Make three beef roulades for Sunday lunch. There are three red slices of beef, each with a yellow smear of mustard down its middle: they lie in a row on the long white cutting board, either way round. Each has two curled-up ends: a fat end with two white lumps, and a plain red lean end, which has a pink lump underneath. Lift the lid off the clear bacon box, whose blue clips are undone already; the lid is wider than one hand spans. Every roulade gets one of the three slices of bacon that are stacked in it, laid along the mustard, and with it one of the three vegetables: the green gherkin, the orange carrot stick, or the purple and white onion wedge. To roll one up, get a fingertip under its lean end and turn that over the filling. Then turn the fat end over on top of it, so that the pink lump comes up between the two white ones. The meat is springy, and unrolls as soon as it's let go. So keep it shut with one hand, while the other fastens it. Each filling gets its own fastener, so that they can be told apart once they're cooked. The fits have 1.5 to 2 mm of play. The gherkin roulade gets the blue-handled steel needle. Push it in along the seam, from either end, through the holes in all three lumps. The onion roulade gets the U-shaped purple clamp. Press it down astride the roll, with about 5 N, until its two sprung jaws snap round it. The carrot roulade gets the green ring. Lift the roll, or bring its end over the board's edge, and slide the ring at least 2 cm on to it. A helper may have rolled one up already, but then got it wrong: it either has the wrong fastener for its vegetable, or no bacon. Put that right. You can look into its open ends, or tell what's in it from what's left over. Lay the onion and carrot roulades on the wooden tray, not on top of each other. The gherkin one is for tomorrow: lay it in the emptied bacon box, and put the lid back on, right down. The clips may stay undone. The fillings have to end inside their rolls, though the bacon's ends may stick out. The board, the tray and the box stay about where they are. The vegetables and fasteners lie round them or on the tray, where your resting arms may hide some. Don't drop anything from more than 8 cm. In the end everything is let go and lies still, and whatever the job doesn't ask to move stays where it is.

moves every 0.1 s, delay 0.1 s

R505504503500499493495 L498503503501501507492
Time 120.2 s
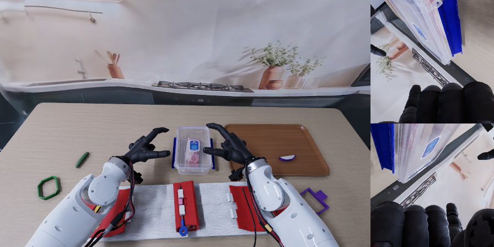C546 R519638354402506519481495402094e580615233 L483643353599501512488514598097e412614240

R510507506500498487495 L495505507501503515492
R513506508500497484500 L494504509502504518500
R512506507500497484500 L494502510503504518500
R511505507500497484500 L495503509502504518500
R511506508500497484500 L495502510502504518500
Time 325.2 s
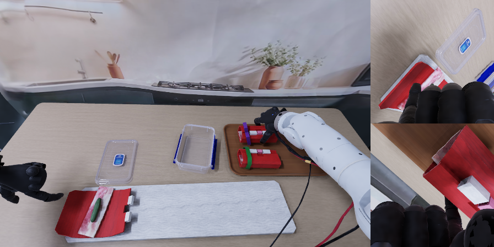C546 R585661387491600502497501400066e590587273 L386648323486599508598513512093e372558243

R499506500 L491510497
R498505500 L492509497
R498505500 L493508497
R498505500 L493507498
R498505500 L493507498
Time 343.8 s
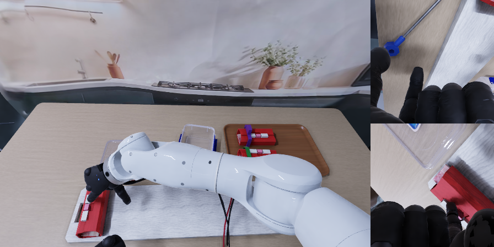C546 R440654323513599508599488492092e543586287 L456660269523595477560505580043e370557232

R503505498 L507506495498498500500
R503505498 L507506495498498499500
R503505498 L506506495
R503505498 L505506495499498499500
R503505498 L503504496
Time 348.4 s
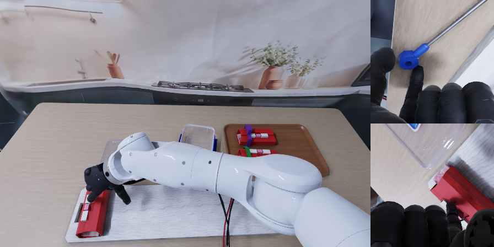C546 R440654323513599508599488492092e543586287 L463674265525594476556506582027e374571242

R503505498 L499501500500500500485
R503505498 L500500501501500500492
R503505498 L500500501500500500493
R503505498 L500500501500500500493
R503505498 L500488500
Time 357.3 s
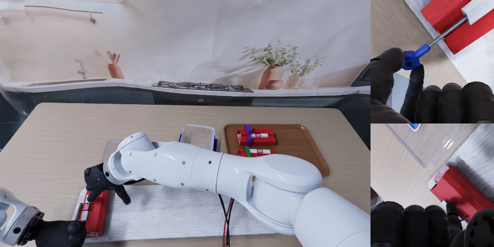C546 R440654323513599508599488492092e543586287 L424660280496594467600507507021e370556236

R503505498 L499500511
R503505498 L499500513
R503505498 L499499508
R503505498 L499499507
R503505498 L499500508
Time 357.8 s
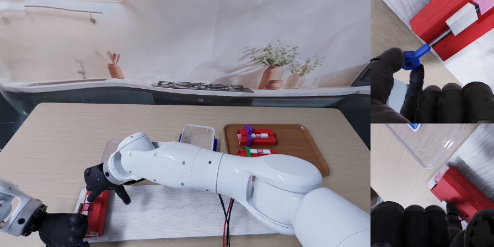C546 R440654323513599508599488492092e543586287 L424660284496594467600507507021e371557239

R503505498 L499500509
R503505498 L499500509
R503505498 L499500509
R503505498 L499500506
R503505498 L499500503
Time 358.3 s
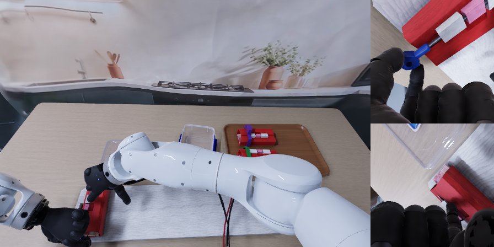C546 R440654323513599508599488492092e543586287 L424660287496594467600507507021e371558241

R503505498
R503505498
R503505498
R503505498
R503505498
R503505498
R503505498
R503505498
R503505498
R503505498
R503505498
R503505498499499498494 L500500500500499500540
R503505498499499498494 L500500500500499500540
R503505499 L500500500500499500540
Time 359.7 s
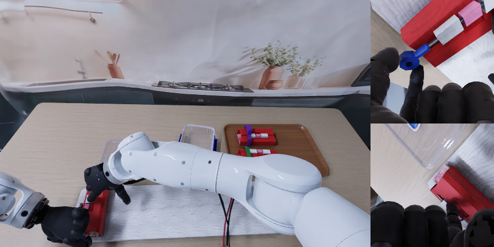C546 R439654323513599508599488492090e543586287 L424660288496594467599507507040e371559241

R504505500 L500500500500500500537
R504504500 L500500499500500500527
R504504500 L500500499500500500510
R504505500
R504505500
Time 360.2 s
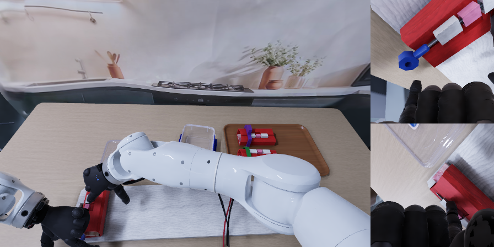C546 R439654323513599507599487493089e542586287 L424660288496595468599507508086e371558240

R505505500
R505505500
R504504500
R504504500 L499485497
R504505500 L499471494
R504505500 L499475497
R504502500 L493476504501498500500
R505500500 L488471508
R504498500 L485466512501497500500
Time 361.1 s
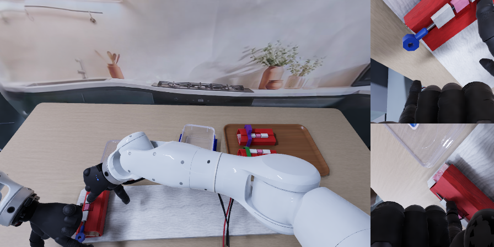C546 R439653323514599507599487493089e542586287 L421647287496594467599507509086e370554234

R503497500 L485466513501496500500
R502496501 L484467514501496500500
R501494501501500501500 L484467514501496500500
R500495502 L489480510
R498496501 L488480510501497500500
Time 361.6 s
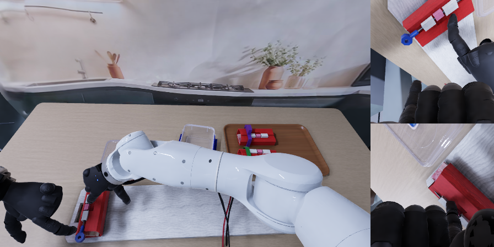C546 R440652322514599508599486493089e543586287 L415633293498595468599507515086e369550229

R496497499502499501500 L485474511500497500500
R495496498 L483470515501496500500
R493497495502498502500 L484472518502495500500
R492499495502497502500 L484474520501495500500
R490500493502497502500 L484478525501494500500
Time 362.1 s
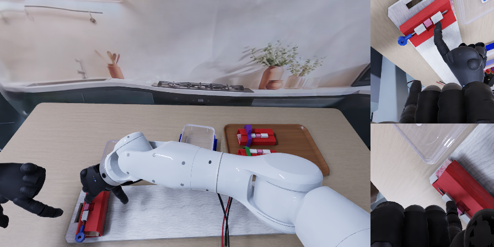C546 R437651321512599511599489495089e543586287 L407620299500595468598507521086e369549229

R491501493503497501500 L486481529502493500500
R491501493503497501500 L488486532501492500500
R491500492502497502500 L489489534501492499500
R490500492502497502500 L490494535501492499500
R491501493502497502500 L491497535501491500500
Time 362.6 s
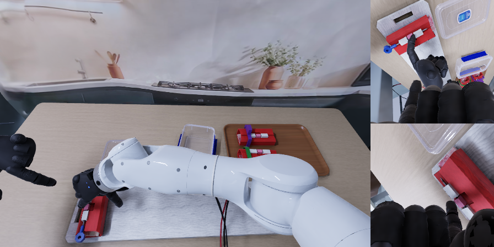C546 R433651319509598516600491499089e541586287 L401614313504595470594506533086e370551235

R491501493502497502500 L492502535501490500500
R492501494503497502500 L493505535501489499500
R491501493503497502500 L494512533501487499500
R491501492502497502500 L495516531501486500500
R491501492502497502500 L496522527501486500500
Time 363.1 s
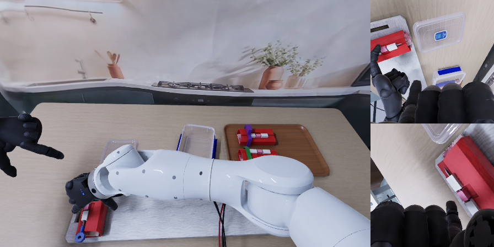C546 R429651316505598521600495504089e540587286 L397616330511596474586504552086e371554244

R491502493502498501500 L498524525501485499500
R492504494502498501500 L499529521500484499500
R492504494502498501500 L500531518500484500500
R495507495501498501500 L502533516500484500500
R495507495501498501500 L503533516501485500500
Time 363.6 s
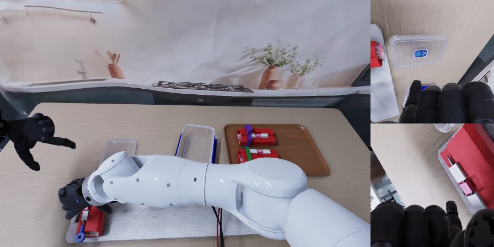C546 R425653313501597524600497507089e537587285 L396629343518596481567502574086e373558247

R498509498 L504533515500485499500
R498508498 L504534514500484499500
R499509499 L504534514500484499500
R499508499 L505535514500485499500
R500509499 L506535515500485499500
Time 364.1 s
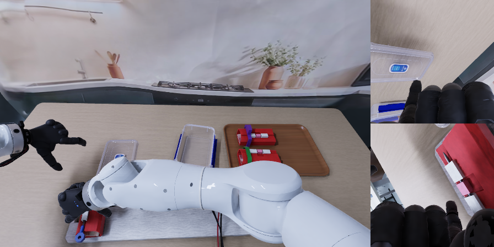C546 R424657312501597525600497509089e536588284 L396643352524597490542499591086e374563250

R500508499 L505534514500484500500
R500505499 L504522507500491500500
R500504499 L505519506500493499500
R500505499 L502519510501490499500
R500505499 L505521509500490499500
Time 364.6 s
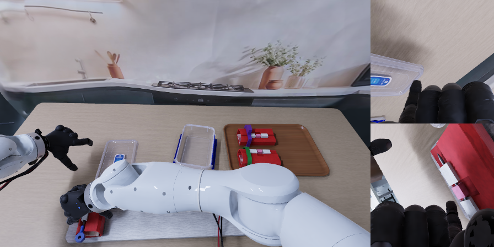C546 R424659312501597525600497509089e535589283 L397655358525597497522497598086e377569254

R500503499 L505514505500495499500
R499502500 L503511504500496500500
R499503500 L501510505500495500500
R500503500 L503510504500495499500
R500502499 L503509504500496499500
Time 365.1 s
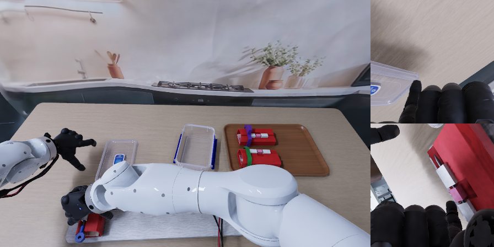C546 R424661312501597525600497509089e534589283 L398661361526597501511496599086e380573257

R500502499 L502509503500496500500
R500502499 L503508504500496500500
R500502499 L503508503500497499500
R500502500 L502506503500497499500
L501504501
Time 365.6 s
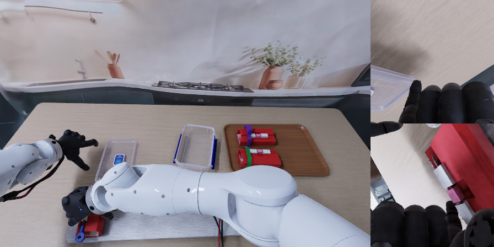C546 R424662312501597525600497509089e534590283 L398665363526597503504496600086e382575258

L502502501
L501501500
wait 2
R499499499501500501491
R499499499501500501491
R501499500500500500481
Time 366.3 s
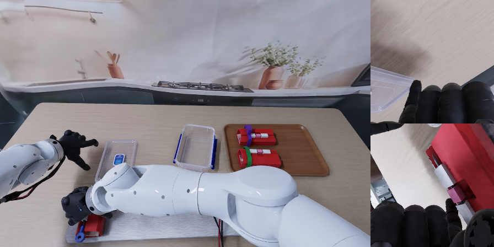C546 R423662312500597526600498509081e534590283 L399665363526596503503496600086e382576259

R502500502500500500481
R502500502500500500481
R501499502500500500483
R501499502500500500491
R501499502500500500491
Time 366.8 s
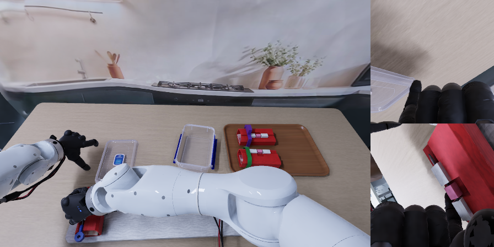C546 R424662311499597526600498509067e534590283 L399665363526596503503496600086e382576259

R501499502500500500491
R501499502
R501492502
R501485502
R500479503
R499476503
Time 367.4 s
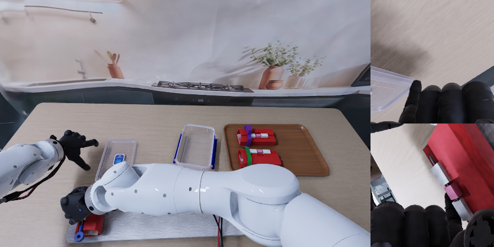C546 R424659311500597525599497510067e535589283 L399665363526596503503496600086e382576259

R499484503
R499492503
R500498503
R500498502
R500498502
R500497502
R500497502
R500497502
R500498502
R500498502
R500498502
R500498502
R500498502
hold
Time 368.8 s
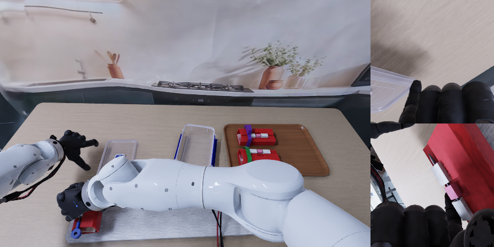C546 R424655312500597525600498510067e537588285 L399665363526596503503496600086e382576259

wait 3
R511496508501501500490
R521491515501502500490
R528489521500503500490
R528488521500503500490
R528488521500503500490
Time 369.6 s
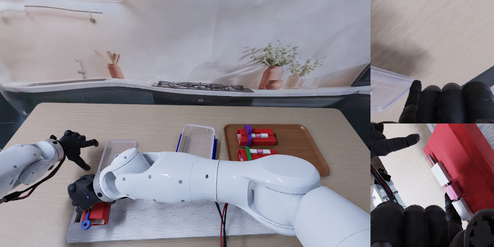C546 R432651317500597526600498507067e544586287 L399665363526596503503496600086e382576259

R528489521500503500490
R529490522500503500490
R529491522500503500490
R529493522
R529495521501503500490
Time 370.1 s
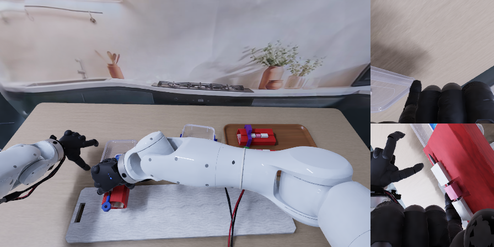C546 R447646328502597525600498502067e557583289 L399665363526596503503496600086e382576259

R530496522501503500490
R529497522500503500490
R530498523500503500490
R530499523500503500490
R531500523500503499490
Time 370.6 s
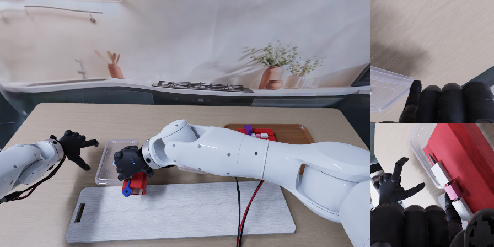C546 R460645337503597525600498497067e566580289 L399665363526596503503496600087e382576259

R531500523501503500490
R531500523501503500490
R531501523500504500490
R531500523500504499490
R531500523500503499490
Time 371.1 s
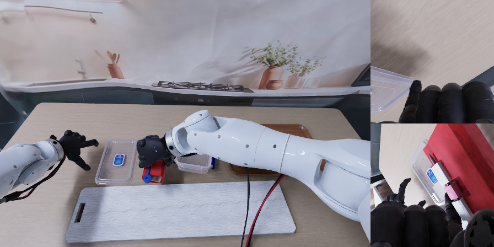C546 R475645348504597525600498492067e573578288 L399665363526596503503496600087e382576259

R531499523500503500490
R531500523500503500490
R531501523500503500490
R531501523500503499490
R532502522501503499490
